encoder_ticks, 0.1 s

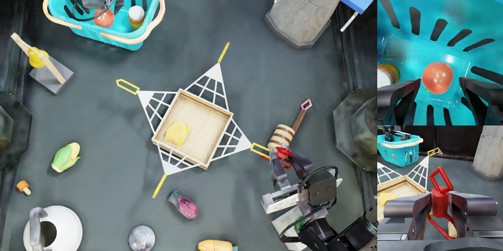R joints 55 17 31 -54 101 147, -88 -202 138, 92 32 -23, 33 -95 -1, 18. L joints 51 28 -6 -2 85 138, 309 203 55, -25 17 -95, 0 99 17, 56. Camera -242 -14 848, 29 0 -96, 0 -100 0
2674,2236,2401,1432,3202,3722,18,2625,2371,1985,2028,3015,3618,56

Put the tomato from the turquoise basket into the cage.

2674,2236,2402,1432,3202,3722,0,2627,2384,2005,2029,2990,3620,57
